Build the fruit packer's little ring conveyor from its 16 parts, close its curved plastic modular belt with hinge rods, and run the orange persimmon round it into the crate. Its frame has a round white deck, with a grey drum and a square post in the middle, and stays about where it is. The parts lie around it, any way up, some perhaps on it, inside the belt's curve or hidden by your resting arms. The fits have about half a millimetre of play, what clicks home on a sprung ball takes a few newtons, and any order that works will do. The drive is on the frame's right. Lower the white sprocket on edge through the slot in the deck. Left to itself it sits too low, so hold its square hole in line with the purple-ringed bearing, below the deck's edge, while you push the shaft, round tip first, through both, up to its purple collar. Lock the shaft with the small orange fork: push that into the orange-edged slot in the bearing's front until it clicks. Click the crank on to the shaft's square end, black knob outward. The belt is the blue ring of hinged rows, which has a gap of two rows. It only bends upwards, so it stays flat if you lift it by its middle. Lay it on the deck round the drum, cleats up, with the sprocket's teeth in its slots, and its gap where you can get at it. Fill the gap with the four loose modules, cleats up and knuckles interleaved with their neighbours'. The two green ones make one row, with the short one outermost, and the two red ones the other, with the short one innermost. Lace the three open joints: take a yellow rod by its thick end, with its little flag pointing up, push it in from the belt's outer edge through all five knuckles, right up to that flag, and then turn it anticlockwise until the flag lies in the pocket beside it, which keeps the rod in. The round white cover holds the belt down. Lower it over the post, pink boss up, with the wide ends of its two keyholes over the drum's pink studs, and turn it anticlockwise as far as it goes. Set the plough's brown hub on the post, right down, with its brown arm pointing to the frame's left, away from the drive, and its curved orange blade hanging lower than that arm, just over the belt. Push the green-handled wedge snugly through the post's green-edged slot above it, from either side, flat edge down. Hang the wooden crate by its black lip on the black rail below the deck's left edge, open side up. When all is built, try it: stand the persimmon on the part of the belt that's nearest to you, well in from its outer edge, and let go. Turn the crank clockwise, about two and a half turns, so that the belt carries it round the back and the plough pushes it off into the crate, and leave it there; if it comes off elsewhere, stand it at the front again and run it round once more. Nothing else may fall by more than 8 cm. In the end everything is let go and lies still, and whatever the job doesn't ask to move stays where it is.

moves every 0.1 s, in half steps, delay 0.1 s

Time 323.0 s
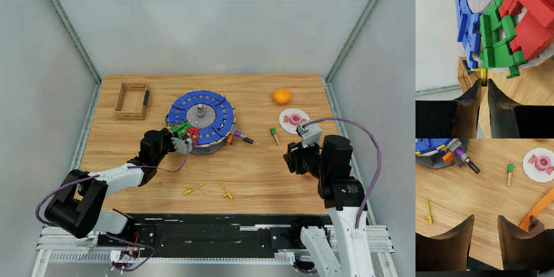C560 R564683344469553579593500536036 L457710385531538587520587455009

L501502495
L501502495
L501502495
L501502495
L501502495
L501502495
L501502497
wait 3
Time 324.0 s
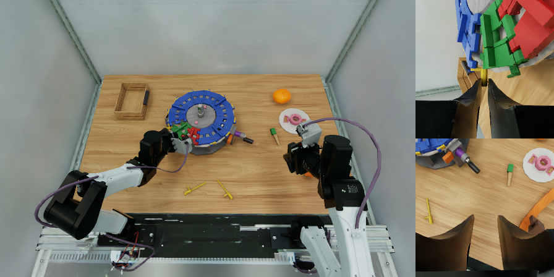C560 R564683344469553579593500536036 L457710385532538587520587454009

L501502497500502500516
L501502497500500500516
L501502497500500500514
L493502500
L488502503501494502500
L485502502501492502500
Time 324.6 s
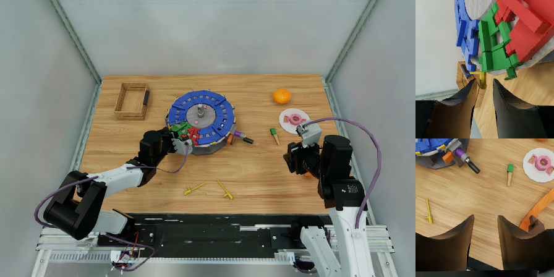C560 R564683344469553579593500536036 L459710385536538585519586453024

L485502502502492503500
L485502502502492503500
L485500502502492503500
L484500505502490503500
L484498505502490503500
L484500505502490503500
L482500506502490503500
L484498505502490503500
L484500505502490503500
L484500505502490503500
L482500506502490503500
L482500506502490503500
L484500505502490503500
L484500505502490503500
L484500505502490503500
L484500505502490503500
L484500505502490503500
L484500505502490503500
L482500506502490503500
L482498506502490503500
L484498505502490503500
L486500504502490503500
L486500504502492503500
L484498505502490503500
L482500506502490503500
L484500505502492503500
R486514492500498500500 L479498500502490503500
R472528484497496499500 L476496495502492503500
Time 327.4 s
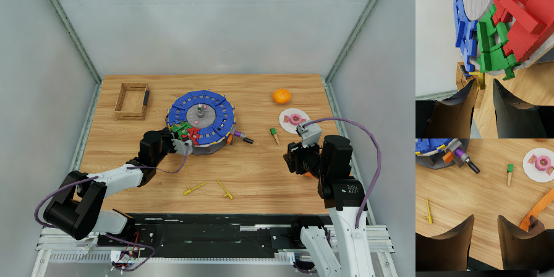C560 R564683344469553579593500536036 L459710384536539585519586453024

R453548474495492499500 L467490482502492503500
R446558471495494499500 L457486474500492504500
R448560475495498499500 L449488468498492504500
R470544488497506499500 L457500474496492505500
R472542491498510501500 L456508472488490500500
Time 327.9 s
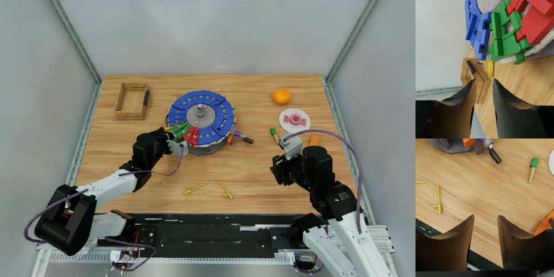C560 R551694336460558571587499550036 L454704381536533587523588458024

R467546491498510501500 L455514471483486494500
R453554483498506501500 L448508466479482487500
R463542489498506501500 L455510471481484488500
R466540494498510501500 L460518470478482485500
R462544494498510501500 L461522472474482483500
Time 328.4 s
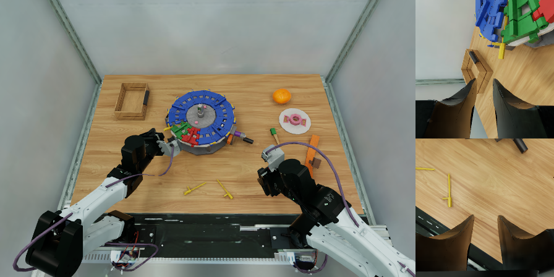C560 R543702332458560568585499553036 L448699376534533588531584457024

R450556485496506500500 L458516471471478478500
R461546488497506502500 L462510478477482481500
R461542493499508503500 L466500481479482480500
R457542493500508504500 L466492481480480477500
R444552484499504503500 L463482480480478474500
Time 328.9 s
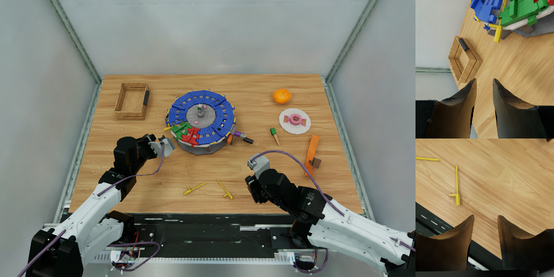C560 R534712327458564564583499556036 L443701371531539587545574450024

R456542489 L469480486485482479500
R457542490500506504500 L468484484483482480505
R452540489501506506500 L467490480480482477505
R439546482500502507500 L463486476479478475500
R451538487 L470484480483482480500
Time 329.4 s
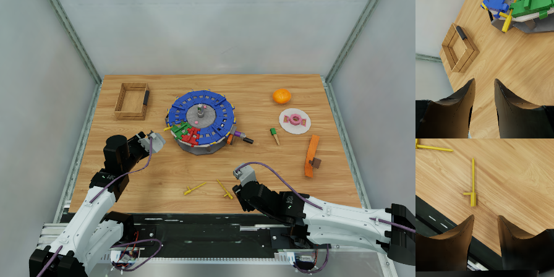C560 R523722322456568559580499561036 L437697368528541587560564451029

R474522499501506506500 L465480476482480473500
R489498509503508510500 L457480470476476467500
R494492510505508509500 L446474462474472460500
R501496509505508504500 L445466458472472456500
R504498507504508502500 L452472454470474453505
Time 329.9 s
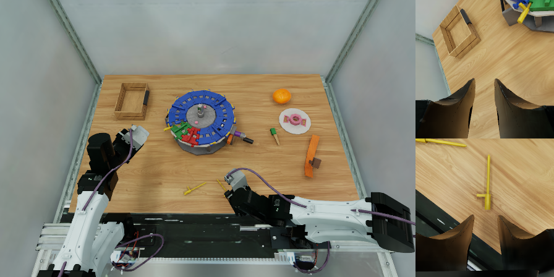C560 R520726320455568558579501561036 L428690363522543588577547457029

R504500507504508502500 L457478451467476452505
R506500506503506501500 L480494461472484463500
R505500504503506501500 L485498462473488465500
R505502504 L487502466474488467500
R505502504 L476494467476486467500
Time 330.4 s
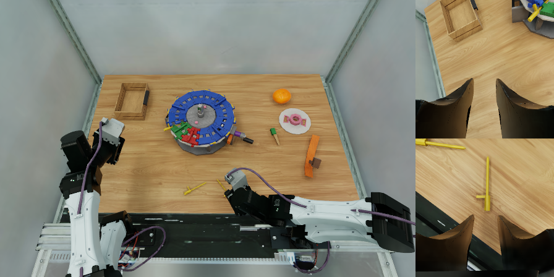C560 R520725321455568559580501560036 L420685357521547585590525464033

R505502504 L484492477481488476500
R505502504 L492496479482492478500
R505502504 L495498480483494480500
R505502504 L489496481483492480500
R505502504 L485494483484492481500
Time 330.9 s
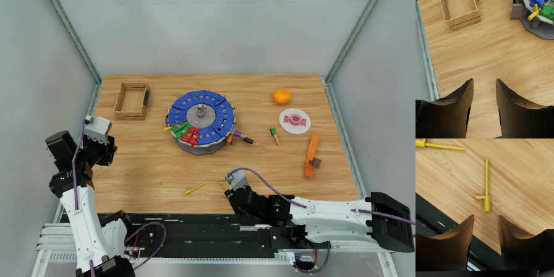C560 R520725321456567560581501559036 L417683354521550584595512470033

R505504501 L491494484487492482500
R504504500 L491494484487494482500
R504504500 L491496484488494484500
R504504500 L493496488487494486500
R504504500 L498500492490498492500
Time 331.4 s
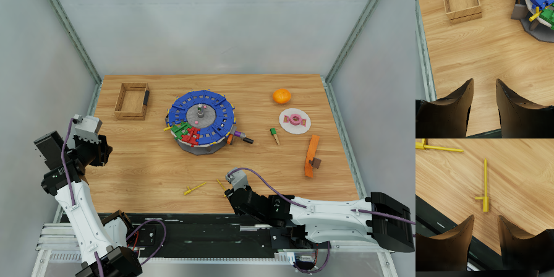C560 R520725321456567560581501558036 L414682352521552583596503474033

R504504500 L503500494491500493500
R503504501 L500500496493500495500
L498500497494498497500
L498500497494498497500
L496500498494498497500
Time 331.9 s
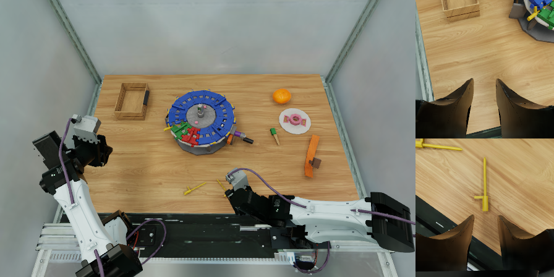C560 R520725321457567560581500558036 L415682351522552582596501473033

L496500498494498497500
L496500498494498497500
L496500498494498497500
L496500498494498497500
L496500498
L498500497
L498502497
hold
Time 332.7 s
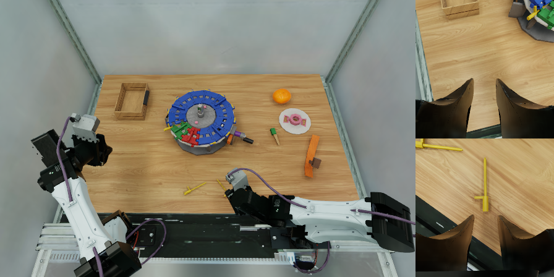C560 R520725321456567560581500558036 L415681351523554581596499474033

hold
hold
hold
R498506501
R498510504
R495520507
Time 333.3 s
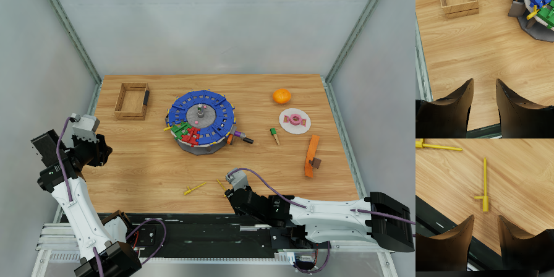C560 R520726321457567560581500558036 L415681351523554581597499474033

R491522512
R488522516
R486516515
R483510510501498506500
R481508507500496507500
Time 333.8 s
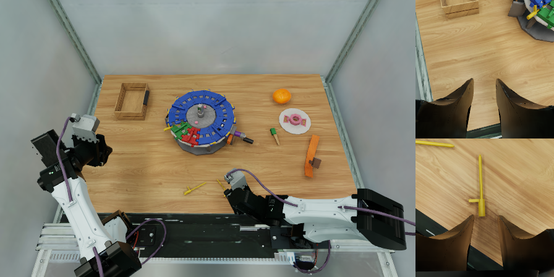C560 R520731324459567562583499556036 L415682351523554581597499474033

R482506506499496505500
R485508506
R487508505
R488506503499494503500
R490502499499494503500
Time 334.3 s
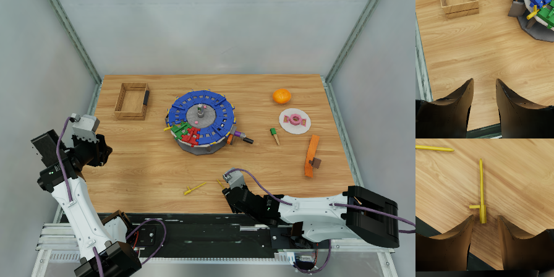C560 R518733325458566562583500556036 L415682351523554581597499474033

R494502497
R495502496
R495502496
R495502496
R497502495
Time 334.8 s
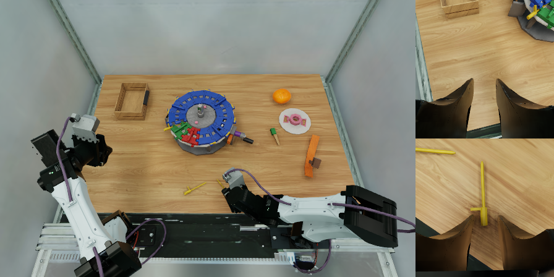C560 R518733326458566562583500556036 L414682351522554581597499474033

R497502495
R497502495
R497502495
R498502497
R498502497
R498502497
R500502496
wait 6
R501500497497500499464
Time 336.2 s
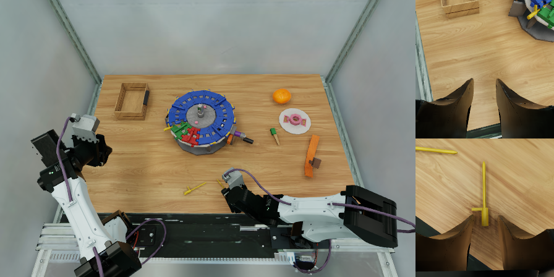C560 R517733325457566562582500557036 L414682351522554581597499474033

R501500497497500499464
R502500499497500499477
R502500499499500498492
R502500499499500498492
R502500499499500498492
